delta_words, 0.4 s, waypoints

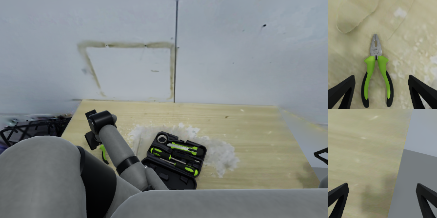R 594 551 296, -10 82 57, 98 -1 17, 89. L -279 604 404, -25 88 39, 84 -1 55, 70. Base. Camera 699, -1 72 69, 100 2 0

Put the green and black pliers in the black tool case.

L left 11 down 12 near 4 ccw 1 tipleft 1 open 1 B500500500
